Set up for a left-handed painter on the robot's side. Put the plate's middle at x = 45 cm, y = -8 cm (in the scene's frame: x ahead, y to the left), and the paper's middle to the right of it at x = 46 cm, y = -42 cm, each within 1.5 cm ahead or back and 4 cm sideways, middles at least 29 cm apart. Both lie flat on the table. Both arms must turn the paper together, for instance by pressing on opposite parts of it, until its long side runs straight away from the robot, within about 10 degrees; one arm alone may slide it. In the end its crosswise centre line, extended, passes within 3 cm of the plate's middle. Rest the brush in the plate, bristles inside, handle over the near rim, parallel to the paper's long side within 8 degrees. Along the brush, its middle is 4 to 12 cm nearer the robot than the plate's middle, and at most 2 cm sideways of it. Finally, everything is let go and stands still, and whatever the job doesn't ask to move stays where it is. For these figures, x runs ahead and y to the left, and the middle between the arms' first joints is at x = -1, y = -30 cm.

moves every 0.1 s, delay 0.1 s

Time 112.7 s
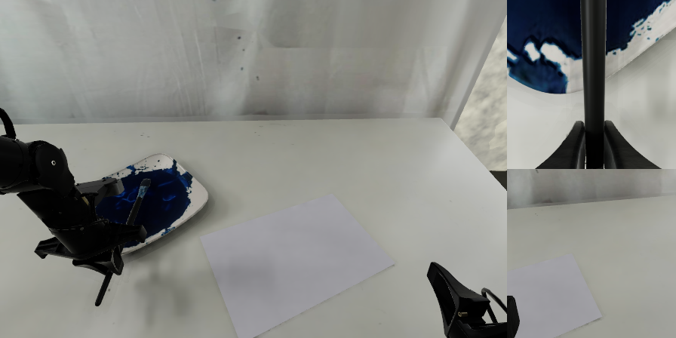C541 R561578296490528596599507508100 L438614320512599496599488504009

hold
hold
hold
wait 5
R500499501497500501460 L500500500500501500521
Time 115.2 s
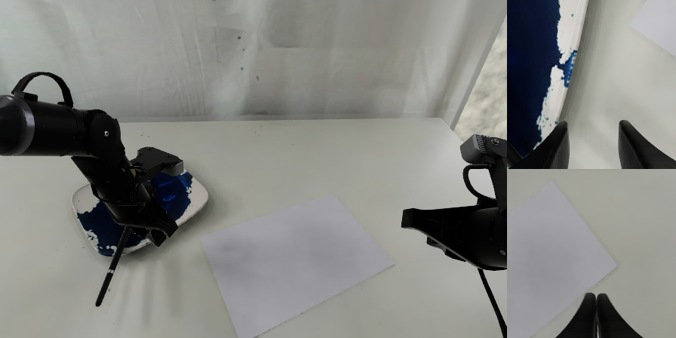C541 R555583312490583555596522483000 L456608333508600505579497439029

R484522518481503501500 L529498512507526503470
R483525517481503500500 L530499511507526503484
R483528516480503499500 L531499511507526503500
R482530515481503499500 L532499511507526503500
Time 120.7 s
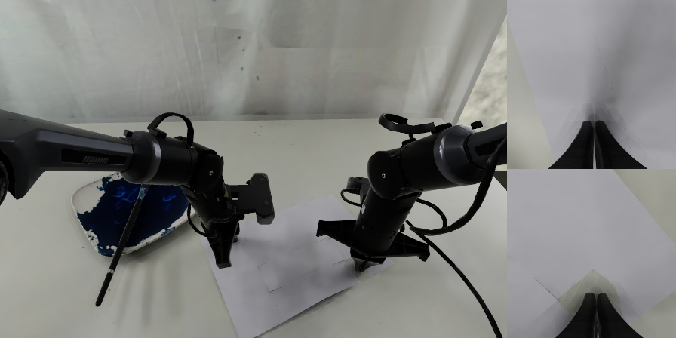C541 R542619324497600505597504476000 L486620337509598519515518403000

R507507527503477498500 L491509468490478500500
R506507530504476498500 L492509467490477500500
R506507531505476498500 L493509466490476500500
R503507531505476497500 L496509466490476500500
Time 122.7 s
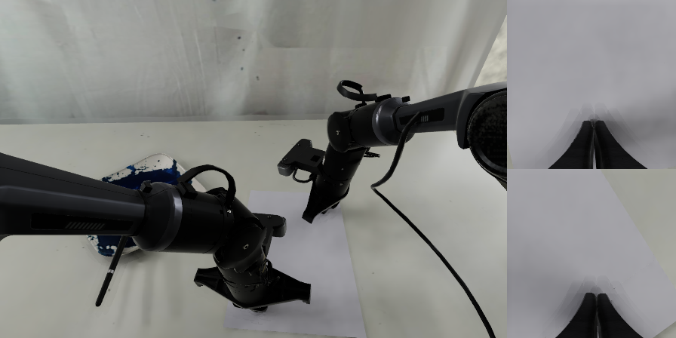C541 R529618357493598521556487582000 L500620306511599506597490479000

R493510502500493498500 L501510490496494502500
R496510500500496499500 L498510491496497503500
R497510499499497499500 L497510492496498503500
R496506501 L499505493497499503500
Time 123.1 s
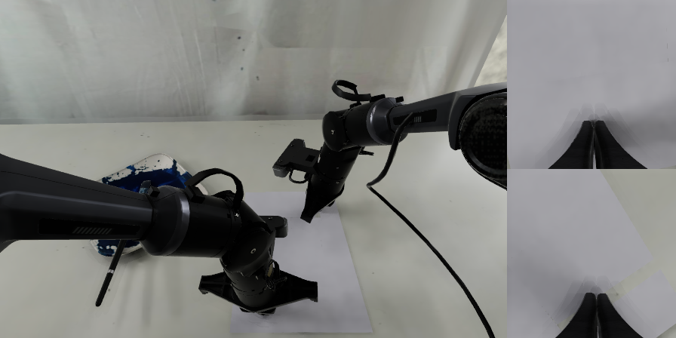C541 R528618358492597522553486584000 L501621305512599506598489483000

R496502503500498499500 L501500495497499502500
R496500502 L501494495497499502500
R497500501 L499489496
R498500500 L499490497
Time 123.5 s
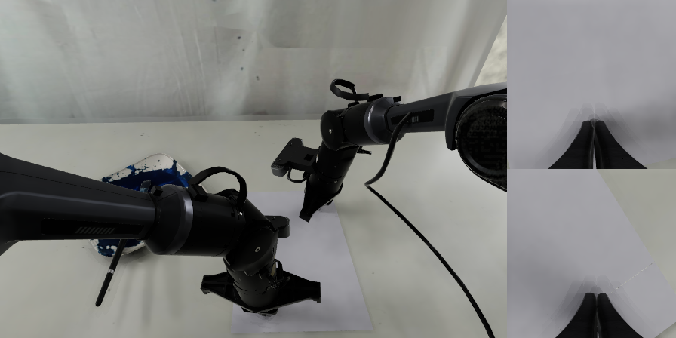C541 R527618359492597522552485584000 L501620305510599504598491483000

R498500500 L500487498
R499499500 L500486499
L500486499
R499499499 L500487499
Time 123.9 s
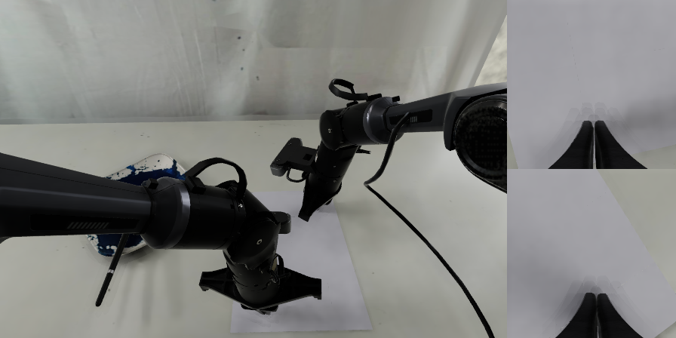C541 R526618359492597522552485584000 L501617304510599504598491484000

R499498499 L500487499
R499498499 L500487499
R500498500 L500488499
R500498499 L500491499
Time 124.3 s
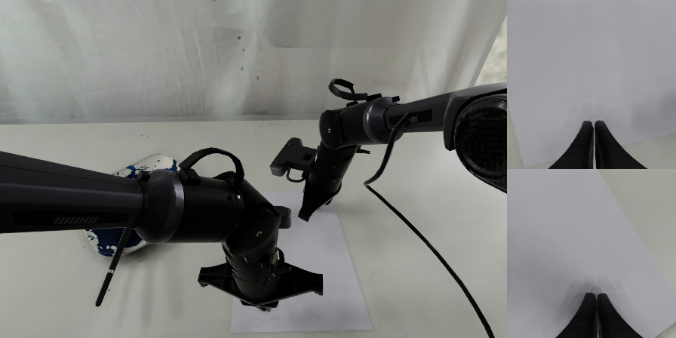C541 R526618359492597522552485584000 L501614304510599504598491484000

R500498499 L500494499
R499498500 L500496500
R500498500 L500496500
R500498499 L500497500
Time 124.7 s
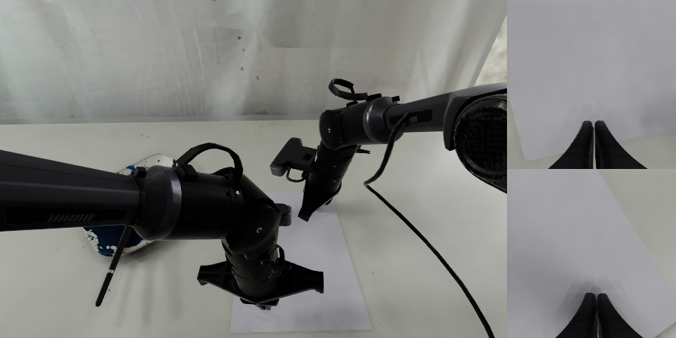C541 R526618359492597522552485584000 L501613304510599503598491484000

R500498499 L500498500
R500498500 L500498500
R500498500 L500498500
R500498499 L500498499
R500498499 L500498499
R500498500 L500498500
R500498500
R500498499
R500498499
R500498500
R500501499 L491495509501499500500
R500504499 L481493519
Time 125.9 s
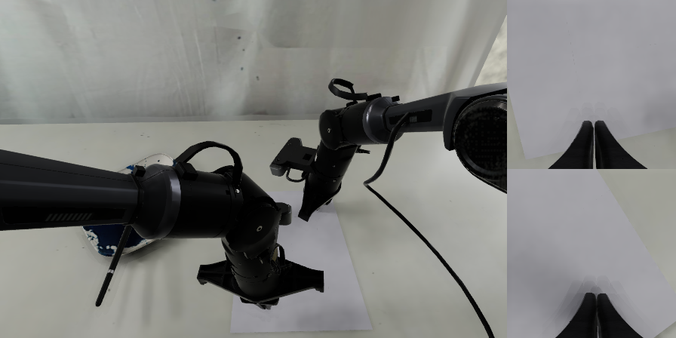C541 R526618359492597522552485584000 L501612304510599504598491484000

R501507498 L470491527502498500500
R501509496 L463492529
R502512494 L461494527501499502500
R502512494 L472497518
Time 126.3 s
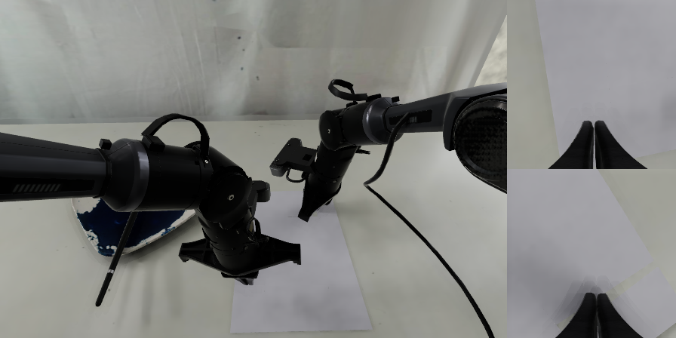C541 R526618359492597522552485584000 L492608314511599507599490487000

R502511494 L471497515501499502500
R502511494498498499500 L467496516
R502511494497498499500 L460494520501498502500
R502511494497499498500 L469496515
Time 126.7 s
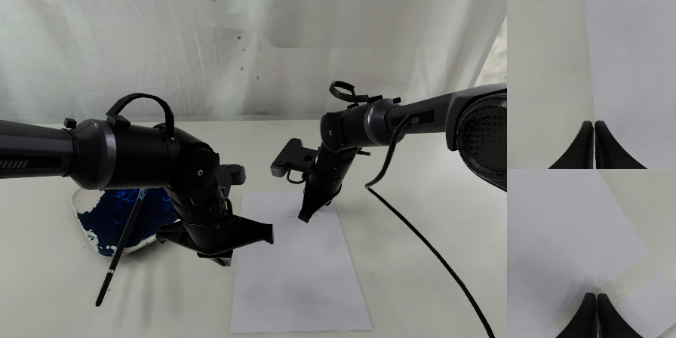C541 R526618359492597523552484584000 L483605321510599509599491488000

R502511497498499498500 L468497512
R503511499 L465496512501499502500
R503510501 L458495515
R503511501 L468497511
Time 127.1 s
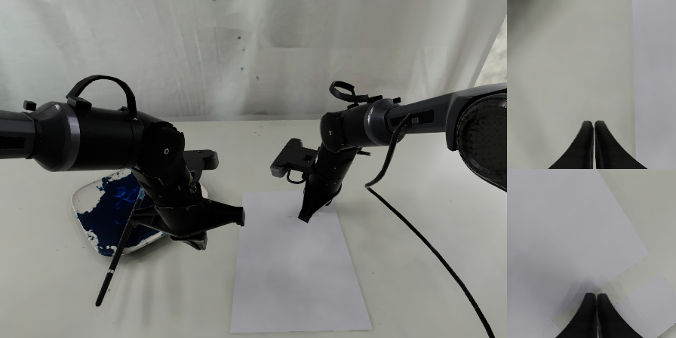C541 R526618359492597523552484584000 L473602326509599511599492490000

R503510506499498499500 L467497509501500502500
R503510510501498499500 L464497507501499502500
R504510514 L457495508
R505511511 L467497506
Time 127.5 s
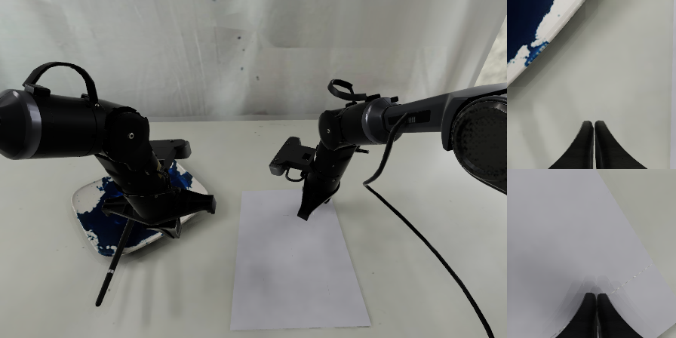C541 R526618361491597524551483585000 L462600330507599512599494492000

R506511516502499499500 L466497504500499502500
R508510521502498499500 L463497503500498502500
R509510526503498499500 L456496503500498502500
R509511520 L466498501
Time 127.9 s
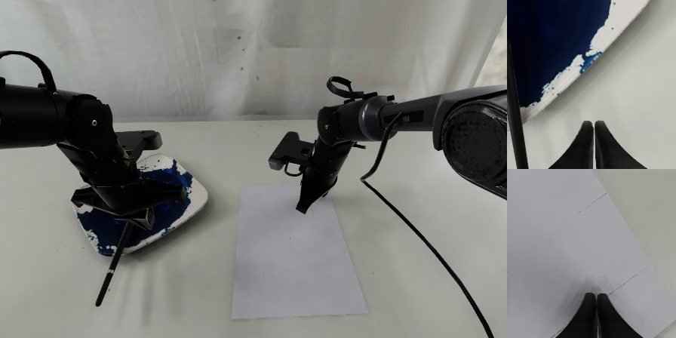C541 R526618368491596528549480585000 L450598332506599514600495494000

R510511519503499499500 L466498499500499502500
R510511522503499499500 L463498497500499502500
R511510527505499499500 L456497497501498502500
R511511520503499499500 L467499497
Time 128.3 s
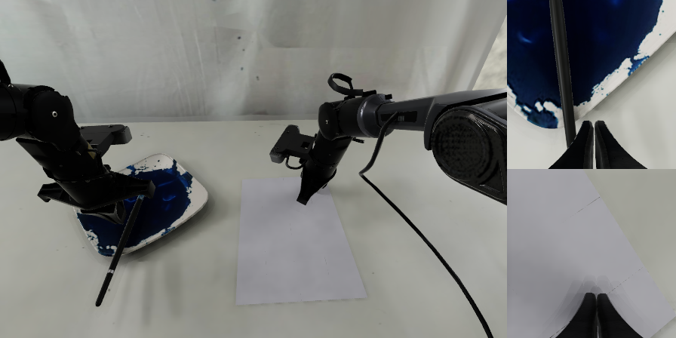C541 R526618374490594532549476584000 L438595333504599516600497496000

R510511520503499499500 L467499494500499502540
R510511522504499499500 L464498492500499502540
R511511526505499499500 L457497491500498502540
R511511519503499499500 L468499492499499502540
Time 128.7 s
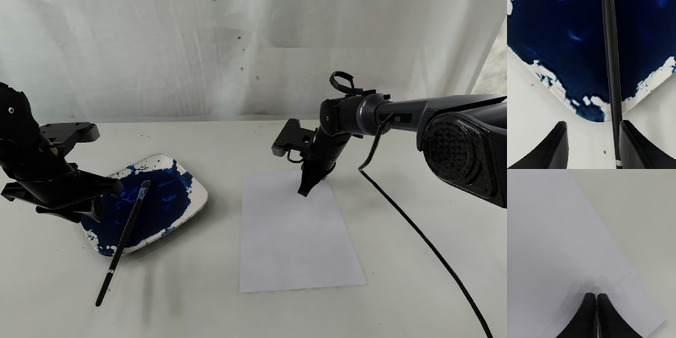C541 R527618381489592538548471583000 L427593332501598517600499498044

R511511523504499499500 L469499490499499502540
R512511528504499499500 L466499487500498502540
R511511526504500499500 L468499487500498502523
R512511526504500498500 L472500488499499501509
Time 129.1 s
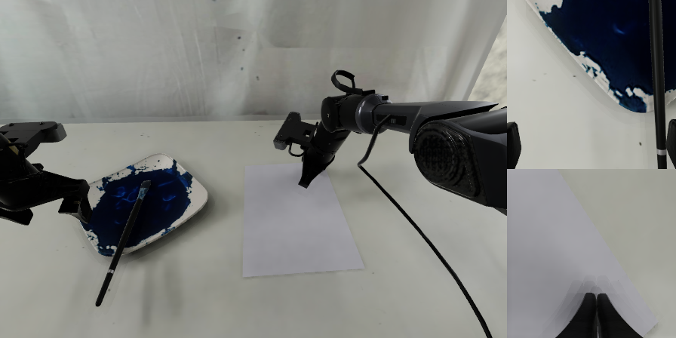C541 R528618390488589544547466582000 L416592330499598518600501500098

R512511526505499498500 L477500489499500501500
R512511523504499498500 L484502491
R512511519503499498500 L493503493
R511512510 L498504495
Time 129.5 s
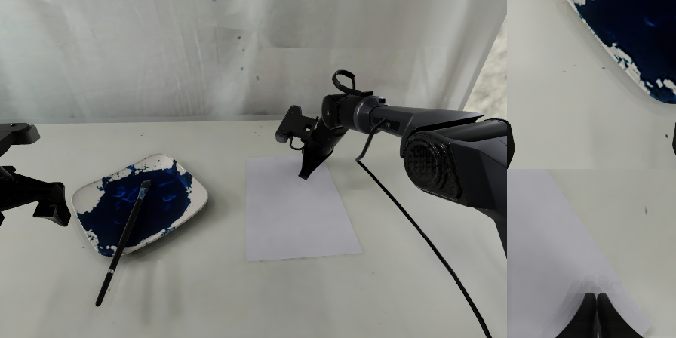C541 R529618398488586550547461579000 L411591328498598519600502500099

R509512504 L499504496
R509508500 L499504496
R509504499 L500504496
R509501499 L500504496
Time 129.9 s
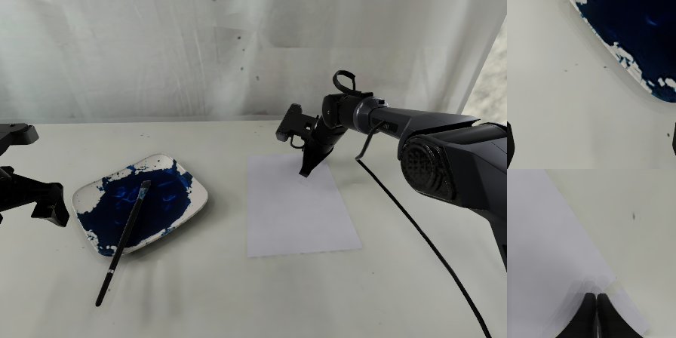C541 R529618399488585550546460579000 L410591328498598519600502500099

R509498499 L500504496
R509495499 L500504496
R508492499 L500504496
R507491499 L500504496
R506489500 L500504497
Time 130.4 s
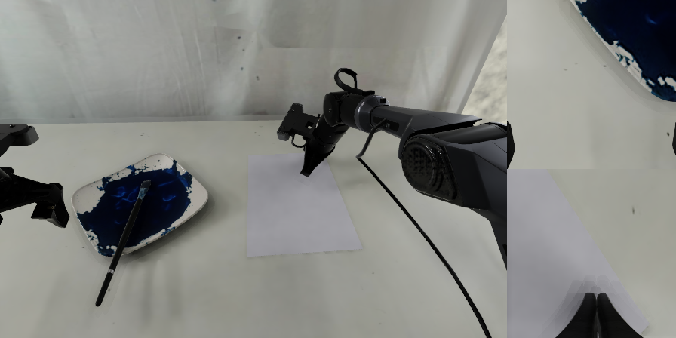C541 R530617398488587548547462580000 L411591327498598518600502500099

R505486501 L499502499
R505483502 L500501500
R505481502
R504481503
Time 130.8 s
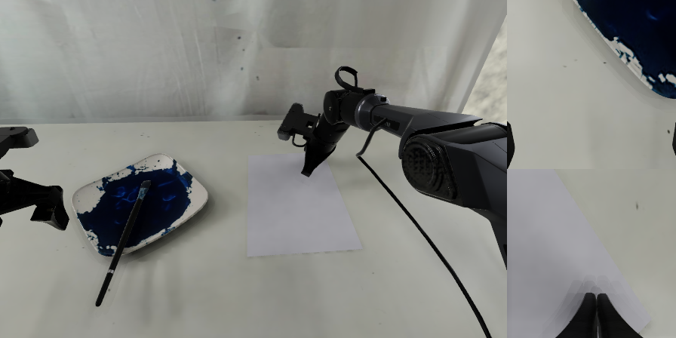C541 R531617397489588547546463581000 L410591327498598518600502500099

R504482504
R504483504
R504483504503499499500
R504484504503499499500
